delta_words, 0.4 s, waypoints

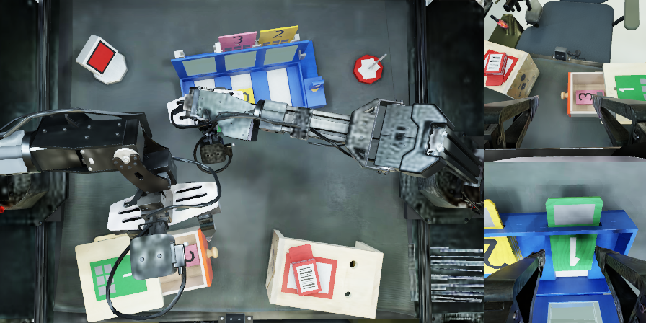R -58 826 164, -2 99 17, -99 1 -15, 54. L -76 585 -94, 19 74 -65, -98 7 -20, 62. Camera 853, 2 100 5, 100 -2 0

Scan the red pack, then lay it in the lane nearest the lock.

R right 22 up 55 near 9 ccw 1 open 1 L right 0 tipaway 0 open 1
